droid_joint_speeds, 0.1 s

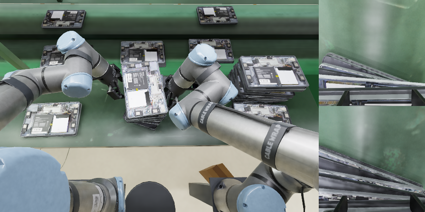R joints -51 -97 -127 -35 106 126, 411 -43 100, -3 34 -94, -100 -8 0, 88. L joints -81 -93 -123 -56 70 -85, 460 152 116, 2 -34 -94, 100 7 0, 88. Camera 78 -2 771, 41 -2 -91, -1 -100 1

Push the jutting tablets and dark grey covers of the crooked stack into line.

[0.01, -0.06, -0.10, 0.22, -0.05, 0.23, 0.00, 0.02, -0.12, -0.02, 0.07, 0.01, 0.25, 0.00]
